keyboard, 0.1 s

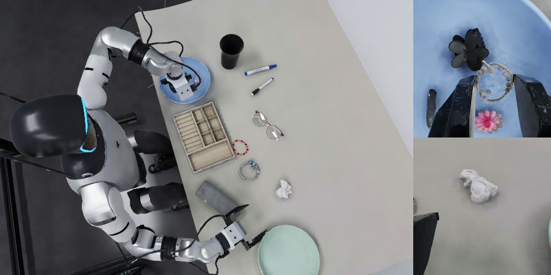R 145 825 -33, 83 21 52, 55 -13 -83, 83. L -102 872 418, 1 100 -4, -87 -1 -48, 24. Camera 913, 0 97 26, 100 0 0

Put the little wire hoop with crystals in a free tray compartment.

L> d16 r4 s16 k3 q2 l2 x7
